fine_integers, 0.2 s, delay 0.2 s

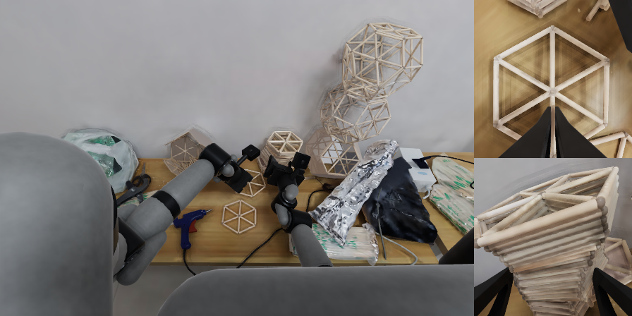R 602 -96 79, 99 2 -10, -2 -93 -38, 72. L 542 30 37, 29 -40 -87, -75 -66 5, 3. Base. Camera 63 63 658, 69 -1 -72, -2 -100 0
60195,-9627,7879,-21118,3928,-18979,7172,54171,2980,3656,25702,-11499,6380,343,0,0,0

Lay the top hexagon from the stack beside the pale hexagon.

60195,-9624,7879,-21106,3921,-18973,6857,54119,2915,3356,25687,-11507,6383,0,0,0,-2
